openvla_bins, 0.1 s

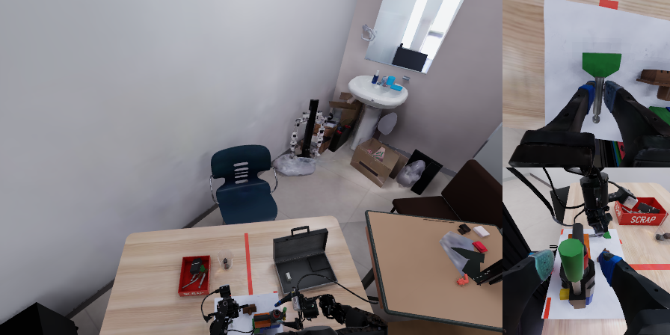R 100 563 961, -96 24 14, -8 -71 70, 49. L -94 632 1085, -2 56 83, 97 -18 14, 9. Camera 1256, -1 -70 -71

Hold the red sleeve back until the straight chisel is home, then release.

128 128 128 128 128 128 136 135 114 118 146 140 130 0
